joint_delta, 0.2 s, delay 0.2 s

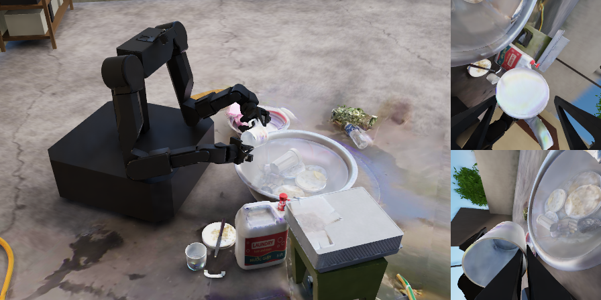R joints -14 15 26 -94 -94 -16 35, 456 -22 317, 53 82 -23, 1 -28 -96, 5. L joints 18 5 1 105 77 70 -59, 458 51 357, 49 -78 -39, 61 -1 79, 98. Camera 871 -1465 1331, -28 78 -56, 94 34 0

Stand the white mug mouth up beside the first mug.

R531551452432482383490495 L485415512582514556444501
